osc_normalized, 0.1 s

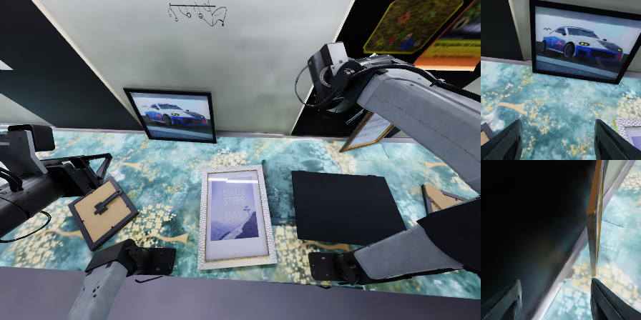R 434 -316 241, 48 -70 -53, -85 -52 -9, 59. L 216 343 266, 86 2 -51, 7 -99 8, 60. Camera 64 1 553, 48 2 -88, 2 -100 -1

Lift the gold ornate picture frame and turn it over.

[-0.005, -0.014, -0.001, -0.004, 0.006, -0.018, -0.22, 0.000, 0.000, 0.000, 0.000, 0.000, 0.000, -0.22]
